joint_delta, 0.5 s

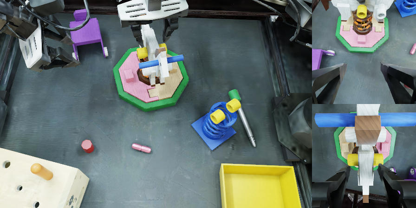R joints -22 24 -22 0 87 54, 167 -25 176, 1 -1 -100, -26 97 -1, 50. L joints 18 -30 43 1 37 -2, 101 158 207, 20 -62 -76, -95 -31 1, 50. Camera -261 -11 699, 44 -4 -90, 1 -100 5

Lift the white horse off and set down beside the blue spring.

R500508498502500496450 L500500500500500500501
